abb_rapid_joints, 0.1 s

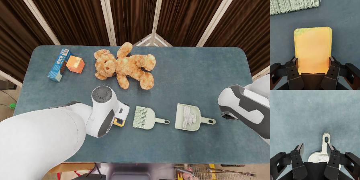R joints -11 4 -10 -141 3 144 28, 448 -423 129, 0 2 -100, -99 12 0, 52. L joints -22 11 4 -152 -3 162 46, 396 122 32, -2 0 -100, -96 28 2, 57. Camera 228 -1 863, 37 2 -93, 7 -100 0
T_ROB_R: MoveAbsJ [-11.1,4.0,-10.3,-140.7,3.0,144.1,27.9], vmax, fine, tool0;
T_ROB_R: g_MoveTo 51.7;
T_ROB_L: MoveAbsJ [-21.8,11.5,3.6,-151.6,-2.8,161.7,45.9], vmax, fine, tool0;
T_ROB_L: g_MoveTo 57.0;

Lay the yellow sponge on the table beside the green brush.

T_ROB_R: g_MoveTo 51.8;
T_ROB_L: MoveAbsJ [-22.2,11.3,3.8,-153.1,-2.7,163.6,44.6], vmax, fine, tool0;
T_ROB_L: g_MoveTo 84.9;
